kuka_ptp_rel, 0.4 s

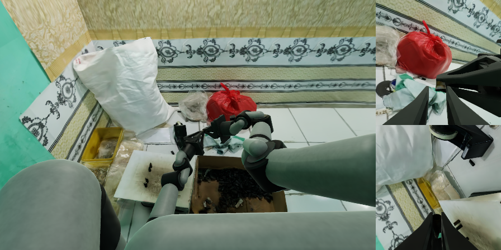R joints -20 -29 50 -61 24 74 1, 602 -16 238, 44 72 -53, -50 -30 -81, 9. L joints 16 0 -11 -87 18 -5 -24, 580 9 238, 86 -50 -4, -43 -78 46, 19. Torso joints 102. Base. Camera 62 60 818, 70 0 -71, -1 -100 -1

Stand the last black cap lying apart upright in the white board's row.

R: GRIP(7.4)
L: PTP_REL {A1 -0.92, A2 -1.05, A3 0.18, A4 1.88, A5 -0.44, A6 -0.53, A7 -0.21}
L: GRIP(19.2)
